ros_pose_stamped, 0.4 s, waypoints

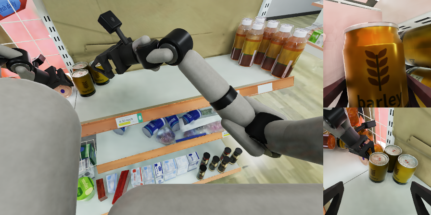R 509 241 178, 36 87 -34, 92 -38 0, 89. L 562 459 25, 50 -23 -84, 29 -86 41, 67. Base. Camera 61 59 422, 70 1 -71, 0 -100 -2
right_pose: {position: {x: 0.5091, y: 0.2410, z: 0.1782}, orientation: {x: -0.679, y: -0.455, z: -0.480, w: 0.318}}
right_gripper: {position: 0.0888}
left_pose: {position: {x: 0.5623, y: 0.4586, z: 0.0250}, orientation: {x: 0.938, y: 0.196, z: 0.230, w: 0.171}}
left_gripper: {position: 0.0674}
base: {forward: 0.0000, left: 0.0000, turn_left: 0.000}

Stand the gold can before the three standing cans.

right_pose: {position: {x: 0.5091, y: 0.2411, z: 0.1784}, orientation: {x: -0.679, y: -0.456, z: -0.480, w: 0.318}}
left_pose: {position: {x: 0.5578, y: 0.4536, z: 0.0400}, orientation: {x: 0.931, y: 0.165, z: 0.272, w: 0.178}}
left_gripper: {position: 0.0509}
base: {forward: 0.0001, left: 0.0000, turn_left: -0.002}
